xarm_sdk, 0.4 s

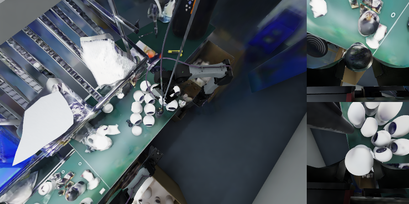R 210 -63 342, -5 52 -85, 97 -17 -16, 82. L 163 784 280, 46 22 -86, 43 -90 0, 81. Camera 133 155 1114, 15 -18 -97, -77 -64 0
right.set_servo_cartesian([209.9, -62.8, 341.7, -169.4, -30.1, 74.9])
right.set_gripper_position(806)
left.set_servo_cartesian([163.4, 784.4, 280.3, 179.8, -30.8, 25.8])
left.set_gripper_position(795)

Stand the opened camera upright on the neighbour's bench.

right.set_servo_cartesian([204.0, -24.8, 336.0, -171.3, -34.1, 81.2])
right.set_gripper_position(549)
left.set_servo_cartesian([178.0, 830.0, 266.4, 179.6, -33.8, 34.0])
left.set_gripper_position(549)
